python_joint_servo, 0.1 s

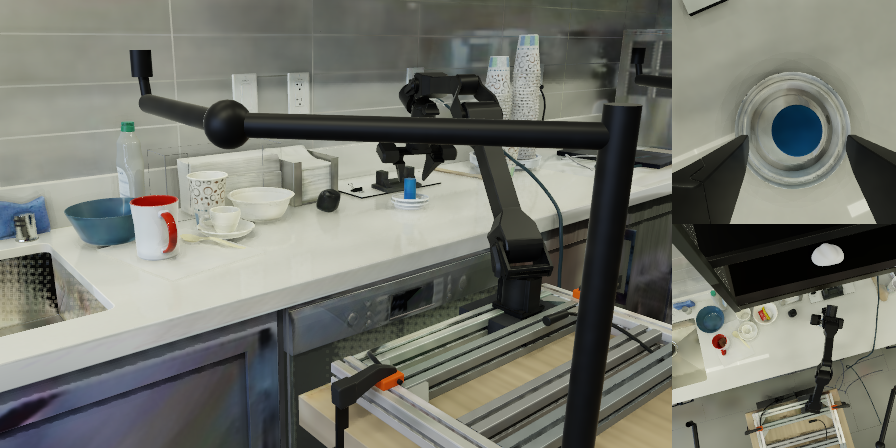R joints -24 131 127 -65 0 0, 483 -213 78, 33 -15 -93, -41 -91 0, 57. Camera -594 855 397, 76 -59 -28, -61 -79 0
arm.servo_j([-0.414, 2.287, 2.214, -1.129, 0.004, 0.003])
arm.gripper.move(0.057)

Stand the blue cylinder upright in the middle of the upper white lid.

arm.servo_j([-0.413, 2.277, 2.252, -1.175, 0.004, 0.004])
arm.gripper.move(0.056)
